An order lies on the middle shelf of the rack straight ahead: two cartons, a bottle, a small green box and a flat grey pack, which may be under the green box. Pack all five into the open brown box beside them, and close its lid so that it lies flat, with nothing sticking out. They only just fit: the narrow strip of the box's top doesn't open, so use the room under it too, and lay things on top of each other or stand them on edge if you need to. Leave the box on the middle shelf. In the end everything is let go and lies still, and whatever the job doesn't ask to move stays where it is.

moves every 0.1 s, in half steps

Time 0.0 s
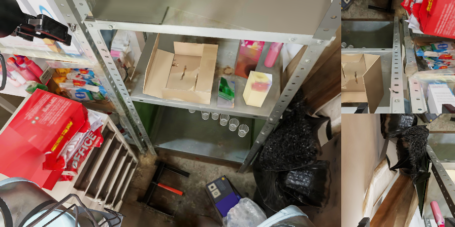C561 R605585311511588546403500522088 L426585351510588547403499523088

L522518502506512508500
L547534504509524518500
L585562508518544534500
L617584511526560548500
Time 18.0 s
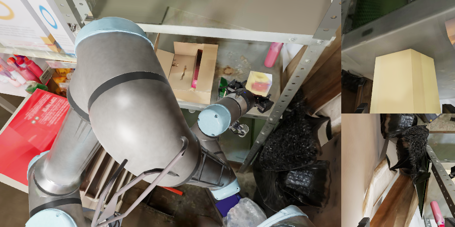C561 R605585311511588546403500522088 L561672370559550563427500568088

L502502504
hold
hold
hold
L499500503500500500460
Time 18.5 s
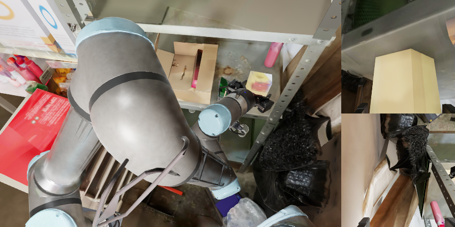C561 R605585311511588546403500522088 L561672370559550563427500568088

L498500501500500500460
L498500501500500500460
hold
L500500500500500500460
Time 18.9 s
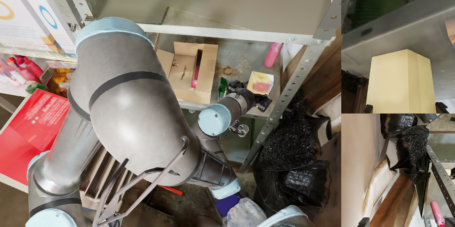C561 R605585311511588546403500522088 L561672370559550563427500568072

L498500501500500500460
L498500501500500500460
L498500501500500500460
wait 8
L498472501509504501490
L494446502520510501490
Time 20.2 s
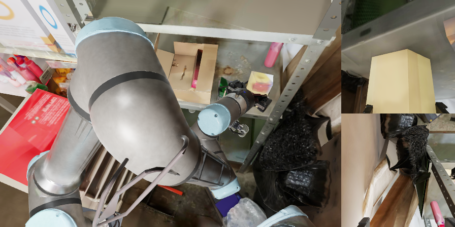C561 R605585311511588546403500522088 L560672370560549563427499569072

L481422512537526515490
L469404519551540529490
L452406530564556551490
L438410538573566572490
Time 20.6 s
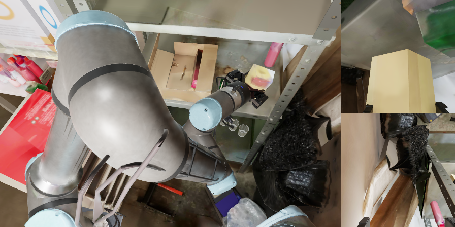C561 R605585311511588546403500522088 L557662372564545563440478577072

L425422544579572587490
L416436548581574598490
L404452550581574607490
L396464551579572613490
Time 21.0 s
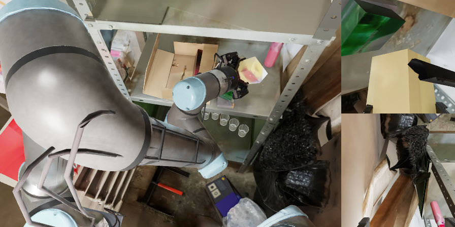C561 R605585311511588546403500522088 L547654378563550559481436574072

L386478553576570616490
L379488554573566619490
L372500557568566623490
L365508560567564626490
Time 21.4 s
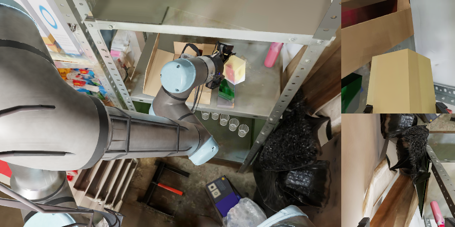C561 R605585311511588546403500522088 L533653385552561560537421548072

L356516561560564631490
L348524562556564632490
L336534559548564632490
L324542555539564631490
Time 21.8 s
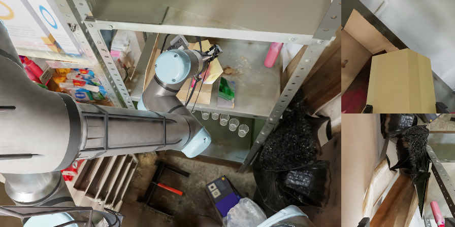C561 R605585311511588546403500522088 L515656392533569565583447515072

L327556543524560618490
L334564531513554605490
L366572520501544582490
L395576513493534563490
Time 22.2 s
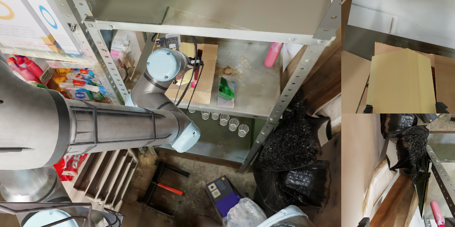C561 R605585311511588546403500522088 L496663397515575565599488491072

L431560507493522542490
L458544504495514524490
L478526500496508512490
L489514500499504507490
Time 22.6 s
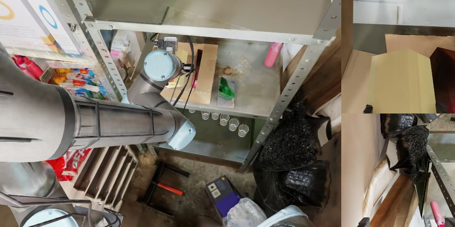C561 R605585311511588546403500522088 L489669397509578562599501484072

L496506500
hold
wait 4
L493522499494502502490
L485546495489506505490
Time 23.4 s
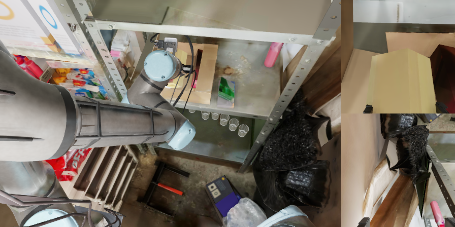C561 R605585311511588546403500522088 L489671397508579561598503483072

L485568495482506503490
L486584497477506503490
L491578499476504499490
L496570500479504496490
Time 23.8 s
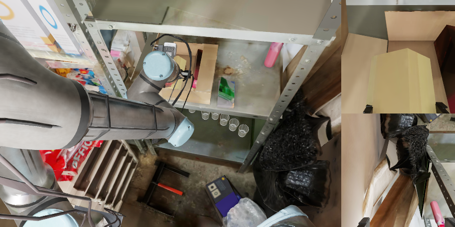C561 R605585311511588546403500522088 L487680396509584554598503480072

L498548501483502496490
L500530500490502497490
L500516500
L503506501
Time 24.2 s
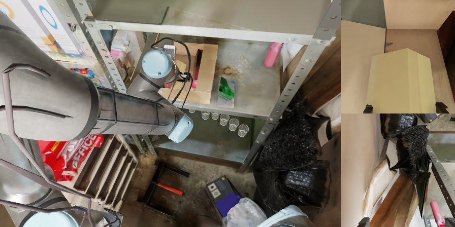C561 R605585311511588546403500522088 L487684396510586550598501479072

L501502502
hold
hold
hold
L501498502499500498515
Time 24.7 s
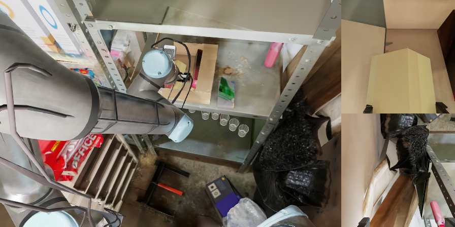C561 R605585311511588546403500522088 L487684396510586549598501479072

L502498499499500498515
L502498499499500498515
L502498499500500500515
L499468503510496503512
